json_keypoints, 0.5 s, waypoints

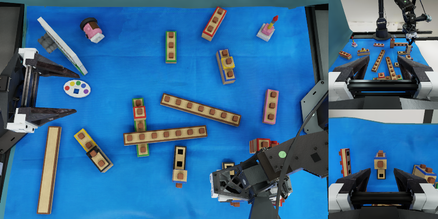R -194 -162 112, -24 0 -97, -1 100 0, 52. L -9 189 257, -2 -100 -5, -100 2 0, 63. Camera -163 15 770, 23 -1 -97, 0 -100 1
{"right": {"points": [-164.5, -161.1, 228.4, -193.3, -197.9, 112.1, -193.9, -125.5, 111.9]}, "left": {"points": [-5.6, 308.5, 263.7, -50.2, 189.7, 257.5, 33.2, 187.7, 257.5]}}

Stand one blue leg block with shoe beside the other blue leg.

{"right": {"points": [-166.8, -164.6, 229.0, -197.0, -200.2, 112.8, -197.6, -128.8, 113.0]}, "left": {"points": [-5.4, 308.5, 263.9, -49.9, 189.7, 257.8, 33.5, 187.8, 257.7]}}
